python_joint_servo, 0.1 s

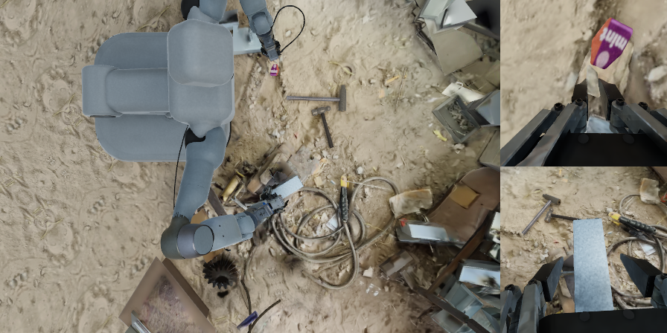R joints -50 -37 -45 122 76 20 -16, 267 -419 383, 56 32 -77, 50 -87 0, 75. L joints 38 -30 60 -95 -26 19 1, 262 201 31, 24 -32 -92, -93 -34 -12, 15. Camera 162 -244 2022, -2 -4 -100, 100 -2 -2
right.servo_j([-0.864, -0.644, -0.791, 2.132, 1.323, 0.350, -0.287])
right.gripper.move(0.075)
left.servo_j([0.666, -0.532, 1.043, -1.663, -0.449, 0.337, 0.013])
left.gripper.move(0.015)

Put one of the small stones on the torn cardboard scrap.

right.gripper.move(0.076)
left.servo_j([0.669, -0.534, 1.041, -1.660, -0.453, 0.336, 0.005])
left.gripper.move(0.029)
